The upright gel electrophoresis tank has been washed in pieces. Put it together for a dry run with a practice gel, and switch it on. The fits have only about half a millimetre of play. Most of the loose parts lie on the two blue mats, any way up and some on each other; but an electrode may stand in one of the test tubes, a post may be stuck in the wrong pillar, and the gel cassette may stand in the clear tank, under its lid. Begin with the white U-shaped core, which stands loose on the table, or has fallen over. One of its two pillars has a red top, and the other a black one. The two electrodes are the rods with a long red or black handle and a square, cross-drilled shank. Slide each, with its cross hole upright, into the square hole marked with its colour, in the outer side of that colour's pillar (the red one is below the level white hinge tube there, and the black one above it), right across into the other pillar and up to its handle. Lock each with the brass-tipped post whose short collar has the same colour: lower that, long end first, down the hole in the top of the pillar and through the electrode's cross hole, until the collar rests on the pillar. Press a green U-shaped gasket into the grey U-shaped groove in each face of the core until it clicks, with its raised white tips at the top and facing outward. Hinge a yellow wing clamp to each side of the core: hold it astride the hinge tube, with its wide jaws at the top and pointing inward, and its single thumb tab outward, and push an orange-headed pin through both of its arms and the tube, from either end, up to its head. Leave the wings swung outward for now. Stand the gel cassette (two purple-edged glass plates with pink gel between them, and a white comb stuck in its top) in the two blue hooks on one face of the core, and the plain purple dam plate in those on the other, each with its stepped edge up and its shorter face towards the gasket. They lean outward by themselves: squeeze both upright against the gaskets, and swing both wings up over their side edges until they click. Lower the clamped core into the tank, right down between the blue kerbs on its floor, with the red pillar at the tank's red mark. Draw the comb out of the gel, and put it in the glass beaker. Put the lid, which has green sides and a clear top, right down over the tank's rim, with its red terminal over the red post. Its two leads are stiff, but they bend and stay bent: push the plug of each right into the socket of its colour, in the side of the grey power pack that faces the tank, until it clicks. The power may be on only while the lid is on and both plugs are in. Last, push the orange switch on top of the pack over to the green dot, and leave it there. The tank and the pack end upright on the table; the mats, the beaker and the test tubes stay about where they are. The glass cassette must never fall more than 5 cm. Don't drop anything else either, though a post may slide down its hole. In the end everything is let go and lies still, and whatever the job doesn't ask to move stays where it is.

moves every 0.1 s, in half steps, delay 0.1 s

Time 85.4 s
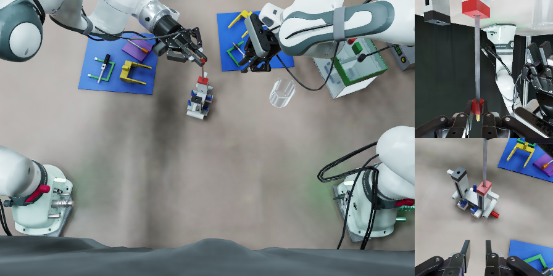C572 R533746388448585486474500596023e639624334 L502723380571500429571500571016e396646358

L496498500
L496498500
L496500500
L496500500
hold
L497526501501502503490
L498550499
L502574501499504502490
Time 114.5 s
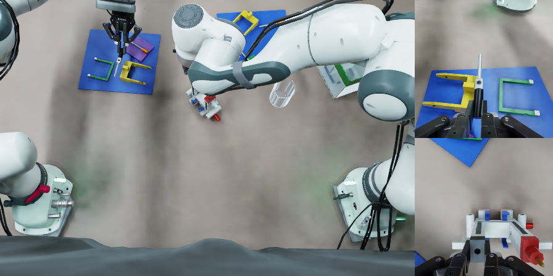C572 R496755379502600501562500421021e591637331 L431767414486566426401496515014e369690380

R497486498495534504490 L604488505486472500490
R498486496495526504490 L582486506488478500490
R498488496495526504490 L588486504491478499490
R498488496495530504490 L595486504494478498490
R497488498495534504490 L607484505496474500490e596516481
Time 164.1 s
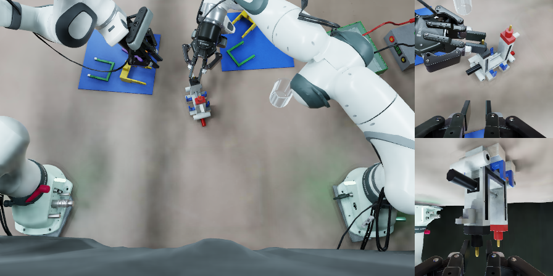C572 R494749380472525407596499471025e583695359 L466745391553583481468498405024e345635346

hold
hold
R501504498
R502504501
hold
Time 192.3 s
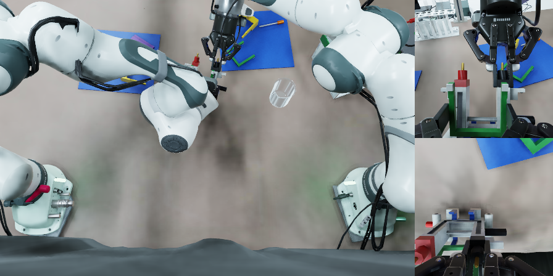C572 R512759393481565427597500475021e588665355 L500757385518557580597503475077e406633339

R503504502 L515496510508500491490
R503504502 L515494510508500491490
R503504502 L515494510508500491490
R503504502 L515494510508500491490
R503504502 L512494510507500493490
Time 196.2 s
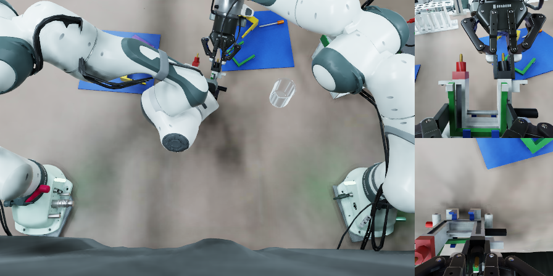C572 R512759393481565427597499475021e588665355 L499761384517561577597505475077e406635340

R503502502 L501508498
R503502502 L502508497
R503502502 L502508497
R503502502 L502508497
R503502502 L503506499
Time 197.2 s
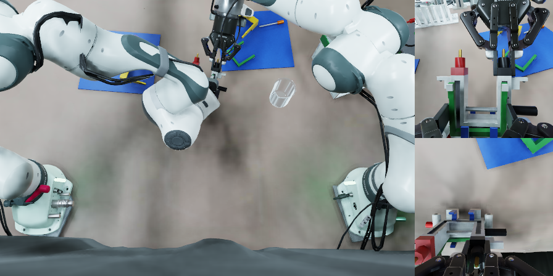C572 R512759393481565427597499475021e588665355 L500762384516564575597504476077e406636342

R503502502 L498496503
R503502502
R503502502
R503502502
R503502502
R503502502 L500498500
R503502502 L501498498499500502490
R503502502 L502502501
R503502502 L502504504
R503502502 L501506506
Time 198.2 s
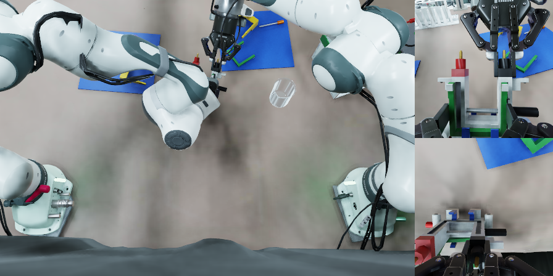C572 R512759393481565427597499475021e588665355 L500762384516563576597505476077e406636342

R503502502 L503510507
R503502502 L500512507
R503502502 L501514506
R503502502 L502514504
R503502502 L503514502
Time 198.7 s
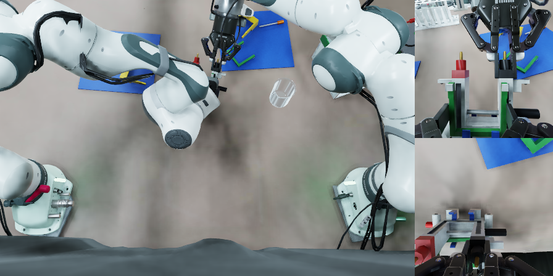C572 R512759393481565427597499475021e588665355 L499762385515563576597505477077e406636342

R503502502 L503514499
R503502502 L503516499
R503502502 L504516498
L504516498
L507516497
L507514497
L509514497
L511512498
L513510499
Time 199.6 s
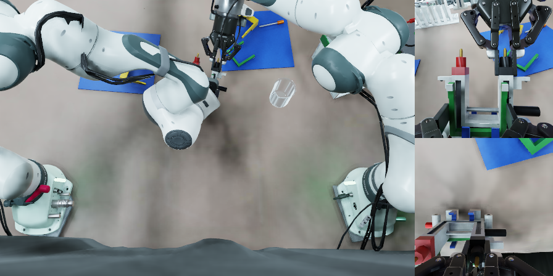C572 R512759393482566427597499475021e588665355 L499763384515564576597505477077e406636342

L513510499
L511510498
L510510499
L508510498
L507510500
L507510500
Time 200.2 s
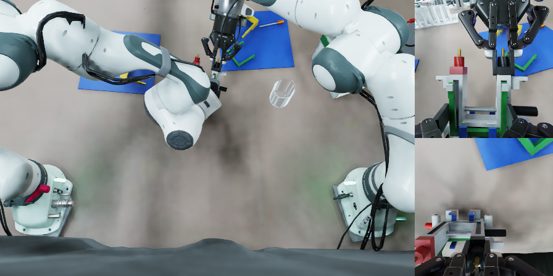C572 R512759393482566427597499475021e588665355 L500763384515563576597505477077e407637343

L506508499
L504508498
L503506495
L503504495
L503504495
L502504494
L502504494
L502504494
L502504494
L502504494
L502504494
L502504497497504498490
L504504498492506497490
L504506500491508496490
L503508502490510493490
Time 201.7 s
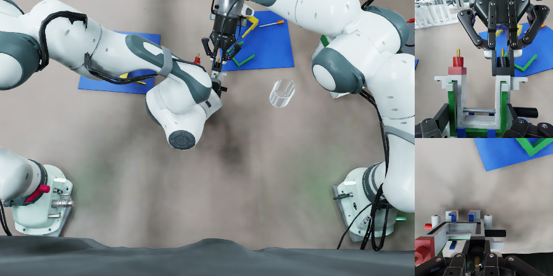C572 R512759393482566427597499475021e588665355 L501764385515564576597505477077e407638343

L502508501489510495490
R495498497 L499508502491508496490
R494498498 L497506501488506500490
R494498498 L498504499487504501490
R494498498 L497504501484502502490
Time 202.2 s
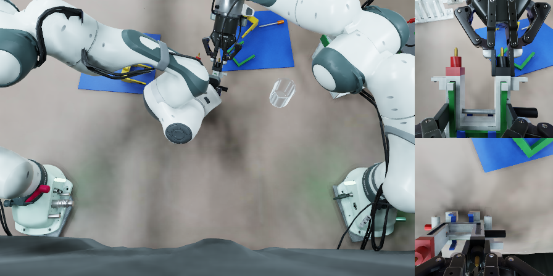C572 R513760393482566427597499475021e588665355 L502764386518567572597503474077e406638344

R494498498 L497504501482502502490
R495498497 L497504501479500503490
R493496496 L496504502478500505490
R493496496 L496504500483500504490
R492496495 L494502498487500501490
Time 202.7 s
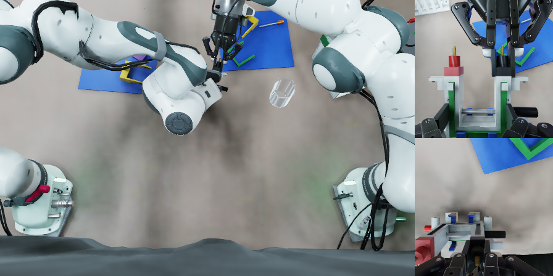C572 R513760394482566427597499475021e588665355 L502765386517572567596502473077e404638345

R492494495 L494502498492498502490
R491494492 L494502498492498502490
R491494492 L494502498492498502490
R491494492 L494502498493498500490
R491494492 L494502498493498500490
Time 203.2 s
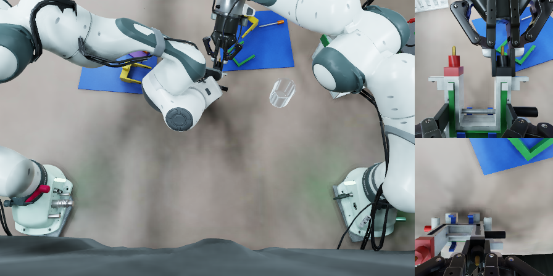C572 R513760394482567428597499475021e588665355 L502765387517574565596502472077e404637346

R491494492 L494502498
R491494492 L494502498
R491494492 L494502498
R491494492 L494502498
R492492495 L494502498
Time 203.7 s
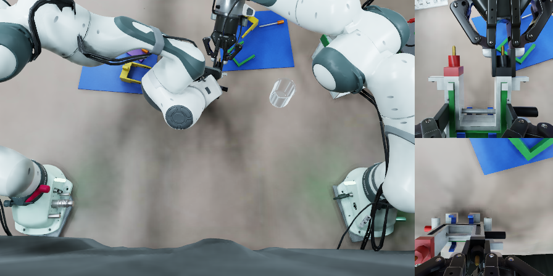C572 R513760394482567428597499475021e588665355 L502765386517575564596502472077e403638346

R492492495 L496500500
R493492496 L496500500
R493492496 L497500501
R493492496
R493492496
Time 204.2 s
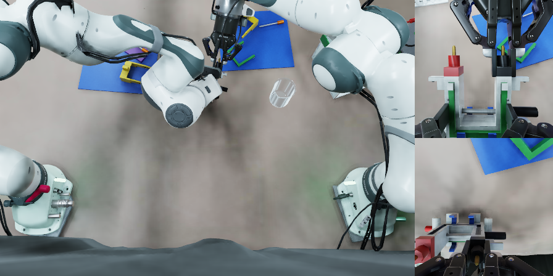C572 R513760394482567428597499475021e588665355 L502765386517576563596501473077e402638347

R493492496
R493492496
R493492496
R493492496
R493492496 L496500502502500501514
R493492496 L496500502502500501511
R493492496 L496500502502500501511
R495492497 L496500502502500501509
R500492504 L498494503
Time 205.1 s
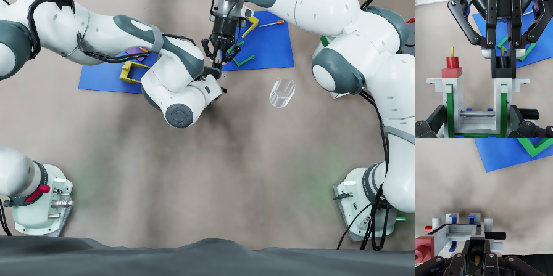C572 R512760393483566427597499476021e588665355 L502766386517576562596501473088e402638347

R501492506 L497494505
R500492504 L497494505
R500492504 L497494505
R500492504 L497494505
R500492504 L497494505
R500492504 L497494505
R500492504 L497494505
R501492506 L498494503
R502492504 L500488500
R502494504 L500482496
R502494504 L502478494
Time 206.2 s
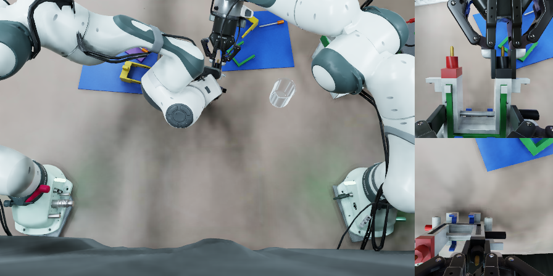C572 R512760393482566427597499475021e588665355 L501766386516576563596502473088e402638347

R503494502 L501472491502502497500
R503494502 L500468488
R503496502 L500468486
R503496499 L498472484
L495480485
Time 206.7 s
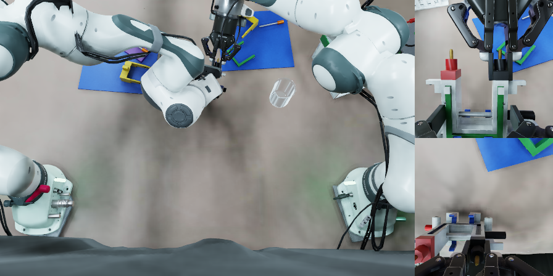C572 R512760393481566427597500475021e588665355 L502764386517575564596501473088e402637346

L495484485
L494488487
L495490485
L495490485
L496488488
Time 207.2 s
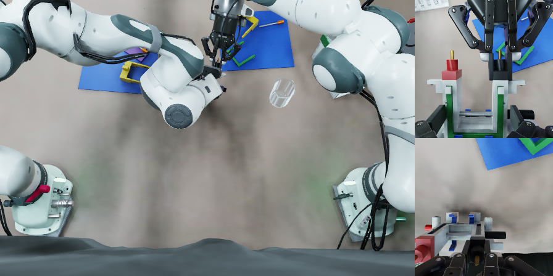C572 R512759393481566427597500475021e588665355 L502763386517575564596501472088e402636345

L497490493
L497492498
L500498500
hold
L502504501
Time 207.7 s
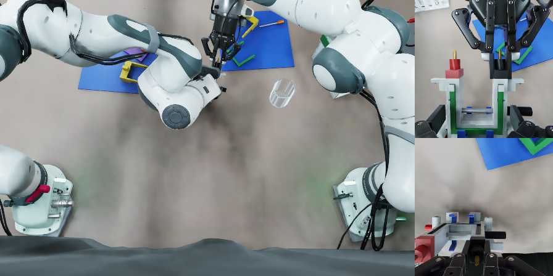C572 R512759393481566427597500475021e588665355 L501761384518575564596501472088e401634344

L503504499
L503504499
L503504499
L503504499
L503504499
L503504499
L503504499
L499498497497500501474
L495494497497500501474
L495492497497500501474
L496494500499502502490
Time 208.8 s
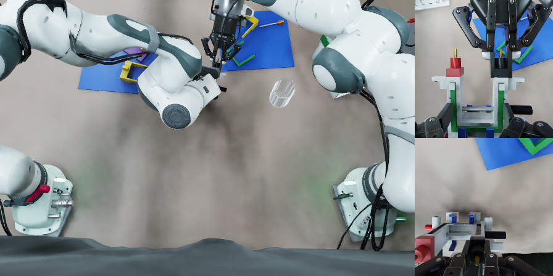C572 R512759393482566427597500475021e588665355 L501761384518576563596500473066e400634344

L495496504
L497500505
L497504508
L499506509
L501510510
L501510510
L502510508
L503508507
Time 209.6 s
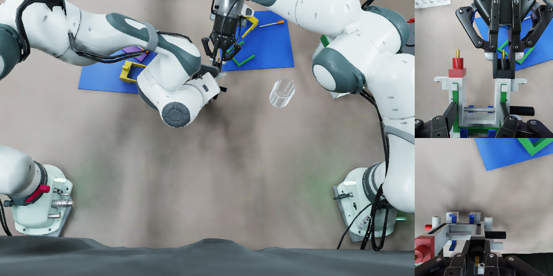C572 R512759393482566427597499475021e588665355 L500761385517576562596500474062e400634344

L503508507
L503506507
L506504506
L508502505
L508498505
L508498505
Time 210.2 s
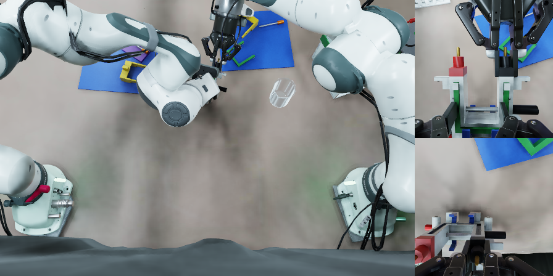C572 R512759393482566427597499475021e588665355 L500763385517577562596501472061e400635345

L505498503
L503498502
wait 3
L500492493503500499500
L500488488504500498500
L499486487
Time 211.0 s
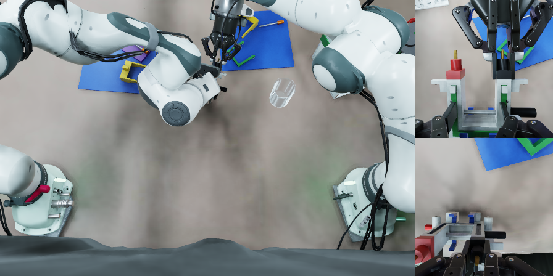C572 R512759393482566427597499475021e588665355 L501762386518576562596501472061e400635345

L499490487
L498492492
L496496495
L497500498
L497506501
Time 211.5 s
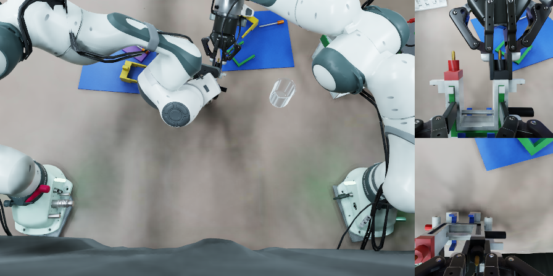C572 R512759393482566427597499475021e588665355 L501762385519576563596501471061e400635345

L497510505
L497512505
L498510503502494497500
L499506502502494497500
L499504502502494497500
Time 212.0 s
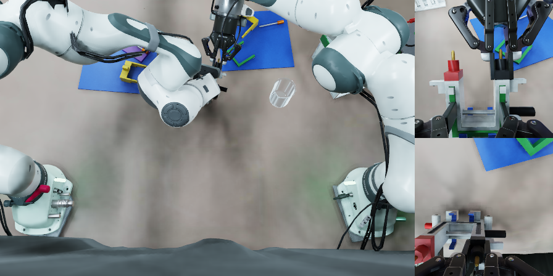C572 R512759393482566427597499475021e588665355 L501763386519575563595501470062e400636346

L499504502501494498500
L499504502
L499504502
L499504502
L499504502
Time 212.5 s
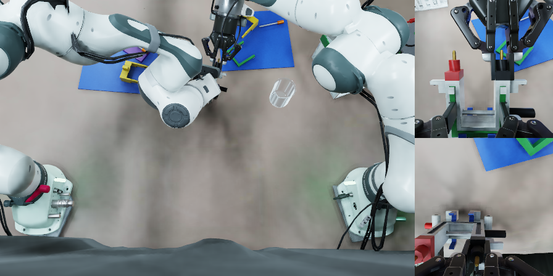C572 R512759393482566427597499475021e588665355 L501763386519575564596500472062e401636346

L499504502
L499504502
L499504502
L499504502
L499504502
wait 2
L497494493504500498500
L496488488507500497500
L494486487508500498500
L493490488506502499500
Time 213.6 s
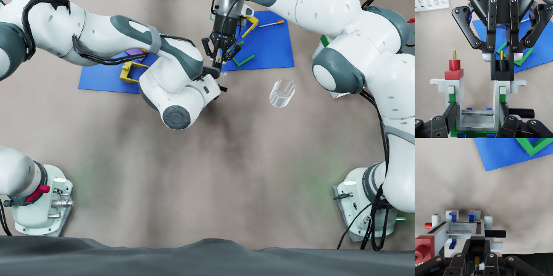C572 R512759393482566427597499475021e588665355 L502763386518574565596500473062e401636346

L494492491
L494494494
L495498497
L494502501
L495506504
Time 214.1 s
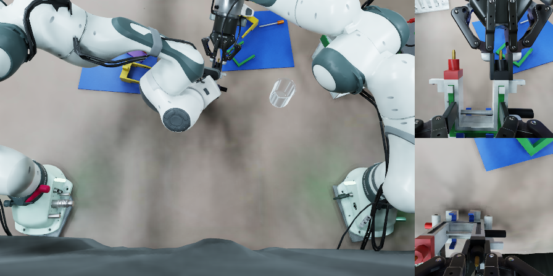C572 R512759393482566427597499475021e588665355 L502763386519573566596500473062e402636345

L497510508
L497512508
L496512507
L497512505
L497512505
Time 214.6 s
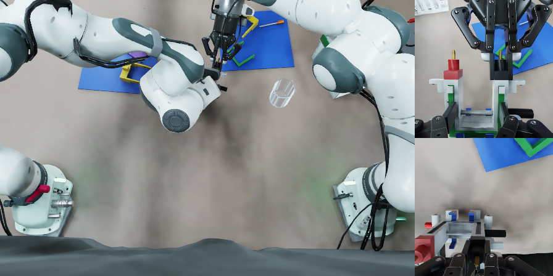C572 R512759394482566427597499475021e588665355 L502763386519572567596500472062e402636345

R498500496 L497512505
L497512505
L497512505
L497512505
L497512505
L497512505
L497512505
L497512505
L497512505
L497512505
L497512505
L497512505
L490490486
L485466469502502501500
L484464466
L464442460499500502500
R508504505 L442422460495500504500
R515504514 L436422466495500504500
R517504518 L414420485490502508500
